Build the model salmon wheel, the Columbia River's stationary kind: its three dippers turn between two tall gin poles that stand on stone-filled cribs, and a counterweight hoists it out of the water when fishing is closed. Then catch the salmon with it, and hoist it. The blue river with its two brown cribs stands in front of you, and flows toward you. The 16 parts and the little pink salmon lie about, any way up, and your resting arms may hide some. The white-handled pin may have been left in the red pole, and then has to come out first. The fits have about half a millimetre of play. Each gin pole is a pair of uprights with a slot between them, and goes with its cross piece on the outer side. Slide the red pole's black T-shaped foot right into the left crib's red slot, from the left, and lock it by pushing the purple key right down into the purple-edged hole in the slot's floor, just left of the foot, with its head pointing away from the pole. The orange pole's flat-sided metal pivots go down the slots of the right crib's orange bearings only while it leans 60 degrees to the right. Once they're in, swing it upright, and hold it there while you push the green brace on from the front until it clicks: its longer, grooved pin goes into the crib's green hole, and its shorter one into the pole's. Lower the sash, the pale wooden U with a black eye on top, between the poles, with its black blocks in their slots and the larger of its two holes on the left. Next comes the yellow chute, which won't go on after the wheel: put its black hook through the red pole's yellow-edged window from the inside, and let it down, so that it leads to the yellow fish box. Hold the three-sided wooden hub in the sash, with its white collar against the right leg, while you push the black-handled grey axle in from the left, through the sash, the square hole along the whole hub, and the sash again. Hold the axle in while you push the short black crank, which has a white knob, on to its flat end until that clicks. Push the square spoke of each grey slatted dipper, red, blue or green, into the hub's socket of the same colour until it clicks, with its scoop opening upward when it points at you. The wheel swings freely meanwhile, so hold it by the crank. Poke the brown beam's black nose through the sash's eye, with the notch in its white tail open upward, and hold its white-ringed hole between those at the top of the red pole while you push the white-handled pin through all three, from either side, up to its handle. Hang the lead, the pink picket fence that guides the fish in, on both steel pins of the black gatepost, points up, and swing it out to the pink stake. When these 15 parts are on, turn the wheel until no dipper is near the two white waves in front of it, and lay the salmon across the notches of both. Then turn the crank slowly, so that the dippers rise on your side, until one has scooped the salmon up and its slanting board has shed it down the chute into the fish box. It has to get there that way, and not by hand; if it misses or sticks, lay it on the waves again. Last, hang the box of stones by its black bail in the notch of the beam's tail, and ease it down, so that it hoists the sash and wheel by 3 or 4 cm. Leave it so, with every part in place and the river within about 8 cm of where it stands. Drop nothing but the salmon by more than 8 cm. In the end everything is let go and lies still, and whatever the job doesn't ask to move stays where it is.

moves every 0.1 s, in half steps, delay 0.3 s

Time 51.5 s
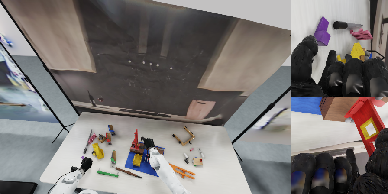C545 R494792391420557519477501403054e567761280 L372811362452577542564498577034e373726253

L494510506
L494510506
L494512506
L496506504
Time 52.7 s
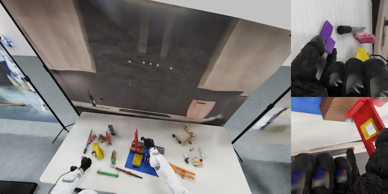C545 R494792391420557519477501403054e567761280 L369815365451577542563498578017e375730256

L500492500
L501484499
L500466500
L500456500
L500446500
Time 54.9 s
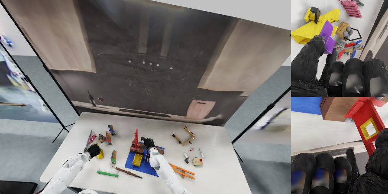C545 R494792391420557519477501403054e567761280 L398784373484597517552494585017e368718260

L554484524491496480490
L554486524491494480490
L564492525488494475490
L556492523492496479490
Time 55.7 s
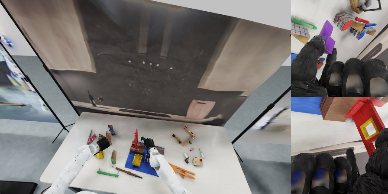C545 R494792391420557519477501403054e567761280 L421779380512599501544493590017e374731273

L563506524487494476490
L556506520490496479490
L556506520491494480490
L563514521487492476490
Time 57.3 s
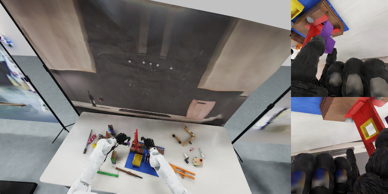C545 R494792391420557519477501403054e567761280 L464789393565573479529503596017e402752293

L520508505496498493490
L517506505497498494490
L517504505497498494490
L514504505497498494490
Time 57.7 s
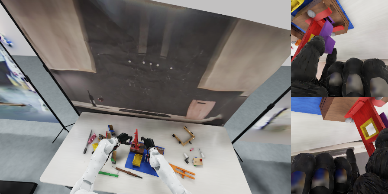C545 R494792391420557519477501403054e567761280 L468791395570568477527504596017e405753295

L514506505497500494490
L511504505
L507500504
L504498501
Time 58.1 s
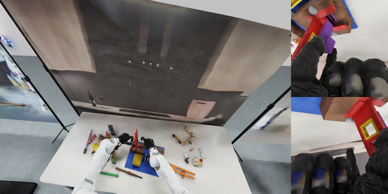C545 R494792391420557519477501403054e567761280 L471793396573565476526505596017e407754296

hold
hold
L506504500
L508510500
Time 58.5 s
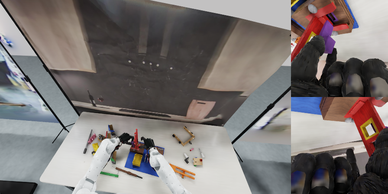C545 R494792391420557519477501403054e567761280 L472793396573564476527506596017e408754297

L507508498
L504508498501500499490
L504512498
L503512497
L503512497
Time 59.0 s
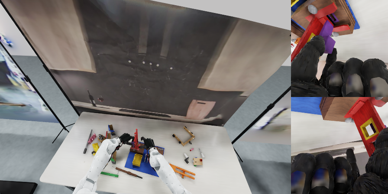C545 R494792391420557519477501403054e567761280 L473794396573564476527505596017e409754297

L501514499
L501512499
L501512499
L503514500
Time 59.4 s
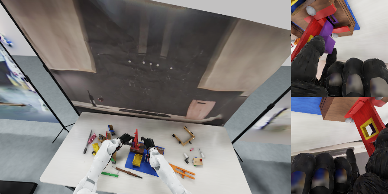C545 R494792391420557519477501403054e567761280 L473796396574563477527504596017e409754296

L503510500
L503508500
L501510501
L500510500
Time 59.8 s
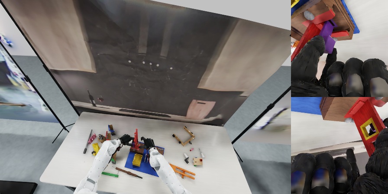C545 R494792391420557519477501403054e567761280 L473799396574563477527505596017e410755296

L500510500
L500512500
L503510500
L501510501
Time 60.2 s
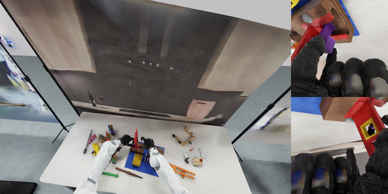C545 R494792391420557519477501403054e567761280 L473800396574563477527505596017e411755297

L500512500
L500510500
L500510500
L500514500
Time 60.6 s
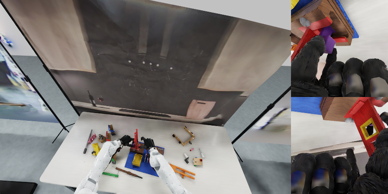C545 R494792391420557519477501403055e567761280 L473802396574563477527505596017e411755297

L500510500
L500506500
L500500500
hold
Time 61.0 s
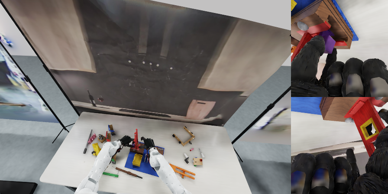C545 R494792391420557519477501403055e567761280 L474804396574563477527504596017e412755297

hold
hold
hold
R528500491501494501500 L500500500500500500522
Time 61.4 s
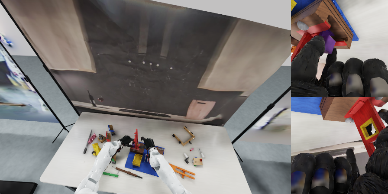C545 R494792391420557519477501403055e567760280 L474804396574563477527504596017e412755297

R556500482501486501500 L500500500500500500522
R577502480503484500500 L500500500500500500514
R576500476501488501500 L487490505
R573500470500492503500 L476480508
R571500469500494503500 L468472513
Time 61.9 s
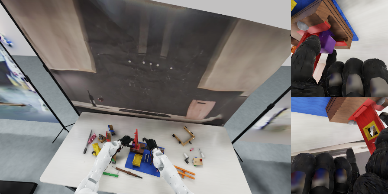C545 R499792389418556515483501402055e571759279 L474804396574563477527505596027e412755297

R570502467499496504500 L463468504
R569502466499498504500 L460466492
R567502465499500504500 L456468485501498499500
R567502465499502504500 L457476467
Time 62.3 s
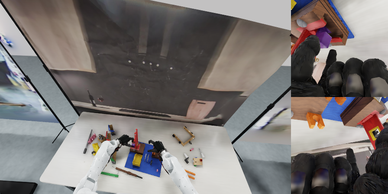C545 R514792383416553509491501400055e583755272 L469801397574563476527505596029e409754297

R567502462499502504500 L458480449501496499500
R566502463499502504500 L458484440
R566502463499502504500 L458486437500496497500
R567502462499504504500 L458488437
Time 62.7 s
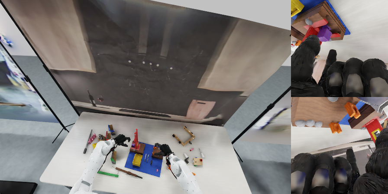C545 R528792376414550508491500400055e591750264 L462794393575562478526504597029e402753291

R567502462499504504500 L458492437501496499500
R564502462497506503500 L458494437
R566502463499506501500 L458496434499496499500
R564502462500506503500 L458498434
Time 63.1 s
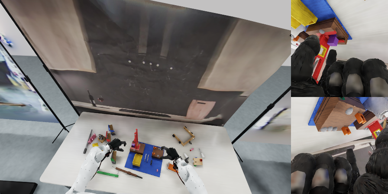C545 R541792369412546509489499401055e597744257 L454791381577561480523503597029e394751278

R567506462499506504500 L458504434500496497500
R568510460497506503500 L458508434
R567510462499508501500 L459510433499496499500
R564512462499508501500 L460518437
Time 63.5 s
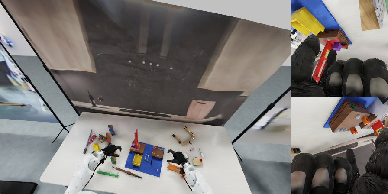C545 R553792362411544513485498401055e602737250 L446790369578560482521502598029e387747265

R566516460499508501500 L462528439499498499500
R567518462499508501500 L462534441499496499500
R564522462501508501500 L463542446
R564524462501508501500 L466552448499496499500
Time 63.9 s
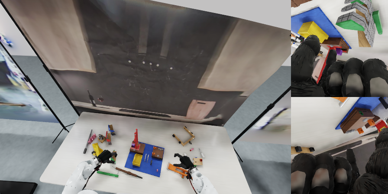C545 R566793355411542517480498402055e605731245 L438792357579559484519501598029e384742254

R563526463500510500500 L466554451
R561526465500510500500 L468554453498496496500
R560528463501510501500 L468556455
R560530463501510501500 L471558455
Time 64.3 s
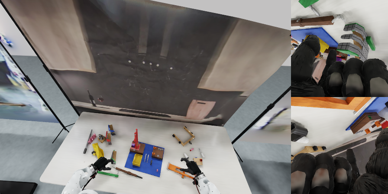C545 R579797348411541523475499403055e605728242 L432800347580558486517501599029e384740246

R561530462501510501500 L484534473
R561528465501510501500 L494514489e490490502
R557526469500510500500 Le483486506
R538516481500506500500 L498502496
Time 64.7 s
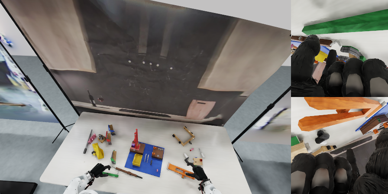C545 R591802341413540528469500405055e604729239 L426810339581557487516501599029e386740243

R529510484501506501500
R528510485
R528514485501504501500
R522510488501504501500
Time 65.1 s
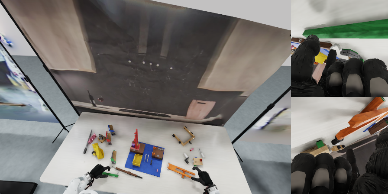C545 R600806335414539533464500407055e603730239 L426811338581557487516501599029e385739243

R517508491e504496507 Le489490506
R513506493500504500500e506494508 Le487488507
R511506494
R511506491
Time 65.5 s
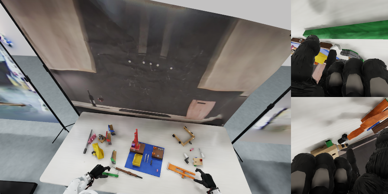C545 R605808332415538536461500408055e602732239 L426811338581557487515501599029e384738243

R511506491
R510506496501502501500
R504504498
Re504496504
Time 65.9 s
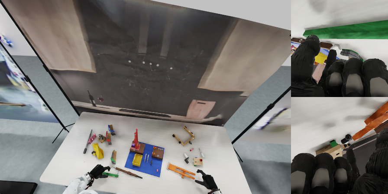C545 R608809331415539537460500408055e603732240 L426811338581557487516501599029e383737244

Re504494504
hold
hold
hold
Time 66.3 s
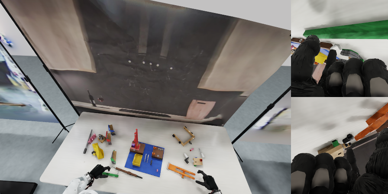C545 R609810330415538538459501409055e602732241 L426811338581557487516501599029e383737244

R485506507499502499500 L514510500499498499500
R472510512 L525518497497496500500
R466510509499500499500 L527518495
R473512505 L524514498
R476510505 L520512500
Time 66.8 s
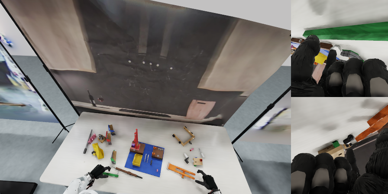C545 R608810331416539538459501409055e603732241 L427812337581557487514502599029e384738244

R480508506 L517510500
R483506506 L513510498
R487504505 L508508500
R487506505 L508508500
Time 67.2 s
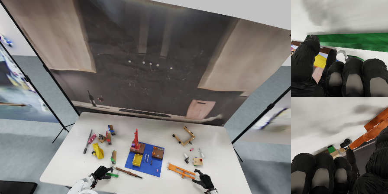C545 R603812333417540538458500409055e602733240 L432815337581557487514502599029e386740243

R486506506 L508508500
R485506505e502500507 L510510498
R489504503e504498507 L506506500
R494502500
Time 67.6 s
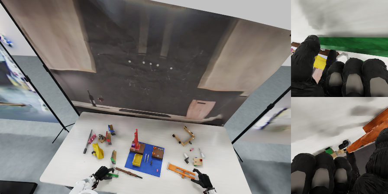C545 R601813334417540538458500409055e601734240 L434816336581557487514502599029e387741243

hold
hold
hold
R500498500500500500460 L499502501500500500469
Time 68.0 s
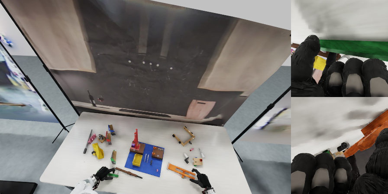C545 R599814334416540538459500409055e602734241 L435817336581557487514502599029e388742243

R500498500500500500460 L499502501499500501469
R500500500500500500463 L500502500499500501493
R500500500500500500464 L500502500500500500493
R500500500500500500464 L499502499500500500493
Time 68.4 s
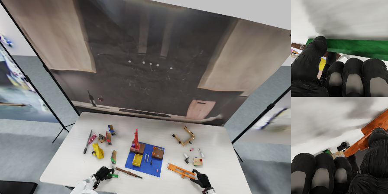C545 R599814334417540538459500409042e602734241 L435817336581557487514502599013e388742243

R500492500 L499494499
R500484500 L499486499
R500468500 L499468499
R499456499 L499456499
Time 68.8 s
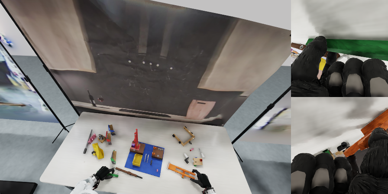C545 R599814334417540538458500409042e602733241 L435817336581557487514502599013e387742243

R499448499 L499446499
R497444497 L499444499
R497466497 L500464497
R497488497 L500488497
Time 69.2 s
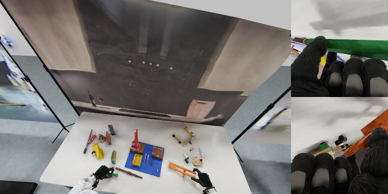C545 R600807334417540539458500409042e605727239 L435810336581557487513503599013e386739241

hold
hold
hold
R485484519500492500490 L527490504504510498493
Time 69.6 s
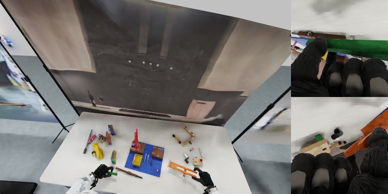C545 R600801334417540538459500409042e608721239 L435805336581557487514503599013e384735240

R470468537500484497490 L557480507507520498493
R464456549501480496490 L574474513511524497493
R466456550501480493490 L572472514511524497493
R464458549500482492490 L572474514510524496493
R464456549500484492490 L574474513510524496493
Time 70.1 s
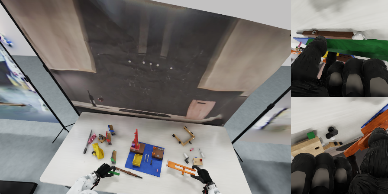C545 R596798338415541532465500406042e609719241 L441803337580557482522500598013e384737242

R464456549501486490490 L575474514511522497493
R464456549503488486490 L575472514511522497493
R463456547501490484490 L574470513510524496493
R463456547500492486490 L572472514510524496493
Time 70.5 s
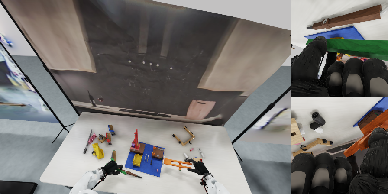C545 R589791347414547521476500403042e613714247 L455799339578557473537493593013e385742249

R460456548498496484490 L572474514511524497493
R460456548500498483490 L572474514511522497493
R459454546498500484490 L572474514510522496493
R461456546497504486490 L572474514510524496493e516516565
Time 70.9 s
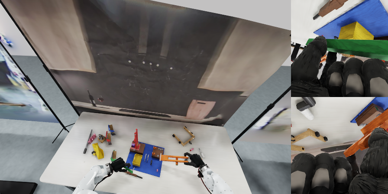C545 R582783356419556516482501402042e615709252 L469794341574558464552486585013e388747257

R460454548498504484490 L572474514511524497493e513510570
R458480541498504487490 L571474515511524497493
R458504535498504493490 L571476515511522497493
R455518532498506496490 L571476515510522496493
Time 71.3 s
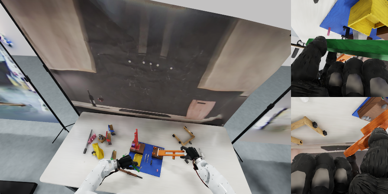C545 R575776365426566516480500402042e616706256 L484789343569559457564480574013e393752268

R471504522 L570476523508522497493e531502580
R485494510 L567478534508520497493e529492588
R497496503 L559480537510516498493
L539486523506510500493
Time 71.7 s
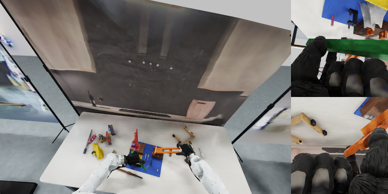C545 R569777371432572516476500403042e613716257 L497785346563560450574474562013e399755280

L522492526
L513498532500504500493e504480548
L512498534e501474551
L508500530
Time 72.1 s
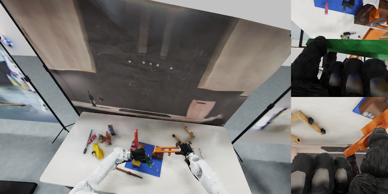C545 R568777372432571517476500403042e613718257 L507782351559562448579471554013e405754293

L506500522
L509498517
L506498514e496482527
L506498514e494476530
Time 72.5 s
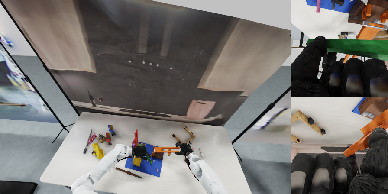C545 R567777372432571517476500403042e613718257 L509782357558562447580471553013e406751300

L502502516
L503502514
L503500508
Le499492510
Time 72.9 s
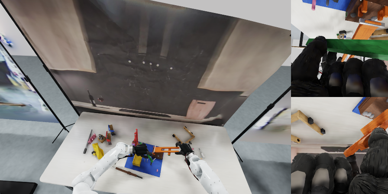C545 R567777372432571517476500403042e613718257 L510781360558562447580470553013e406748304

Le496492507
hold
hold
hold
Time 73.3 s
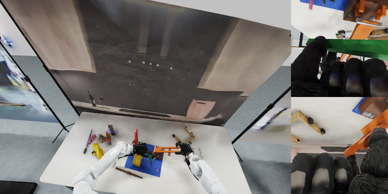C545 R567777372432571517476500403042e613718257 L510781361558562447580470553013e407747306

R500506500
R500512500500500503490
R501514501
R501514501
R500514500
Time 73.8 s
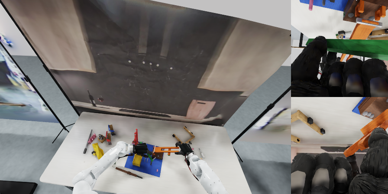C545 R567777372431571517476500403042e613718257 L510781361558562447580470552013e406747306

R500516500
R500514500
R503514500
R503514500
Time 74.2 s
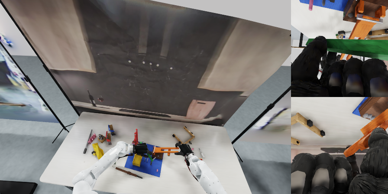C545 R567780372431570517476500403042e612721257 L510781361558562447580470552013e406747306

R500516500
R500500500
R500500500
hold
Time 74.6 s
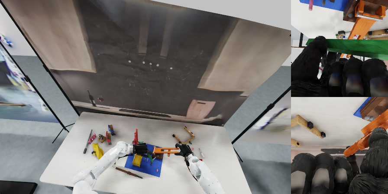C545 R568782372431570517476500403042e611722257 L510781361558562447580470552013e406747306

hold
hold
hold
R498498496501502496490
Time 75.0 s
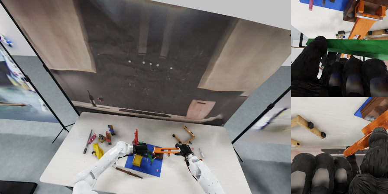C545 R568783373431570517476500403042e611723257 L510781361558562447580470552013e406747306

R497492494501502493490
R496496496
R499504499498500496490
R500512500
R499512499
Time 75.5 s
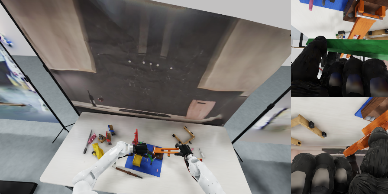C545 R567782372433572518475501403042e611722257 L510781361558562447580470552013e406747306

R500514500
R500514500
R500508500
hold
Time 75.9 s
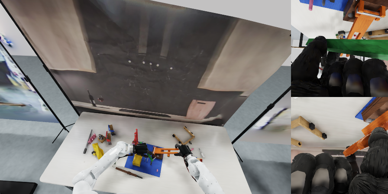C545 R567784372434573518475501403042e611723257 L510781361558562447580470552013e406747306

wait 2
R486478503497500486490
R475454506494500472490
R459436511494498466490
R455436512494498466490
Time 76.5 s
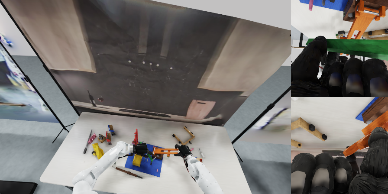C545 R567785372436574518475501403042e611724258 L510781361558562447580470552013e406747306

R451440514494498469490
R447442515495498473490
R441446515497498480490
R437448517498498487490
